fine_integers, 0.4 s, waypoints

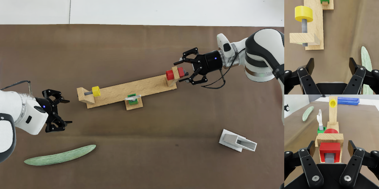R 644 -128 165, -24 93 -30, 97 25 0, 69. L 486 293 188, -1 -34 -94, -98 -19 8, 76. Camera 454 24 877, 14 -1 -99, -1 -100 1
64439,-12770,16544,-12070,-15613,-8951,6947,48624,29289,18822,22094,-18012,3018,7599

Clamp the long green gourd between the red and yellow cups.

64421,-11614,16297,-12309,-15557,-9044,6966,41933,32281,15804,22712,-19052,-560,7646
